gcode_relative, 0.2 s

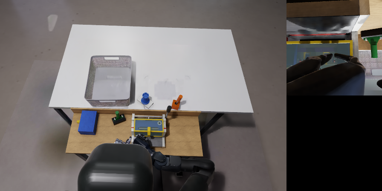R 364 -50 22, 85 -4 -53, 5 100 1, 4, tips -17 102 163, -18 127 175, -22 93 113, -40 97 114, -58 100 109. L 320 14 81, 88 -37 -30, 15 -38 91, 26, tips -11 110 156, -12 161 164, 3 107 105, 22 112 108, 41 115 108. Camera 29 -47 1141, 48 -1 -88, 2 -100 2

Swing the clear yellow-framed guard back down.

T1 G91 G1 X4.3 Y0.1 Z-6.5 A0.0 B-1.9 C0.4 S0.4
T2 G91 G1 X0.0 Y0.0 Z0.0 A0.0 B0.0 C0.0 S31.0
